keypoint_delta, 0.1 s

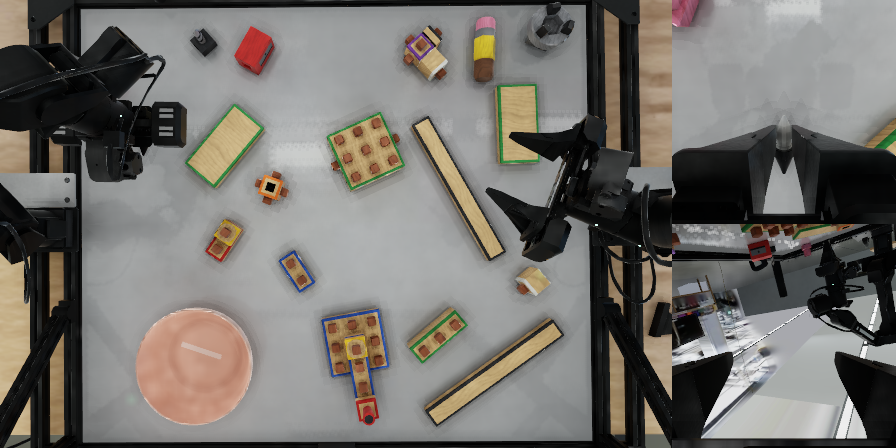R 212 543 78, -90 15 42, -44 -24 -86, 80. L -312 682 151, 1 100 2, 100 -1 -2, 10. Camera 716, -1 100 1, 100 1 0

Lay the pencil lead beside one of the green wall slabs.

L501500501487501497507500497
